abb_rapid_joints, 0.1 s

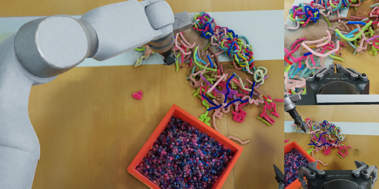R joints -121 73 71 134 20 -32 -38, 293 -342 169, 77 22 -60, 26 -97 -2, 102. L joints -21 -89 111 -49 -97 34 25, 603 -30 24, 11 -22 -97, -90 -44 0, 6. Camera 114 15 1009, 35 3 -94, 10 -100 0
T_ROB_R: MoveAbsJ [-121.1,73.2,70.7,134.3,19.9,-32.4,-38.0], vmax, fine, tool0;
T_ROB_R: g_MoveTo 101.8;
T_ROB_L: MoveAbsJ [-21.1,-88.6,111.4,-49.4,-96.8,34.5,25.5], vmax, fine, tool0;
T_ROB_L: g_MoveTo 5.5;

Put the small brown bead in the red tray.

T_ROB_L: MoveAbsJ [-26.6,-85.3,109.3,-60.6,-100.0,36.0,19.3], vmax, fine, tool0;
T_ROB_L: g_MoveTo 0.0;
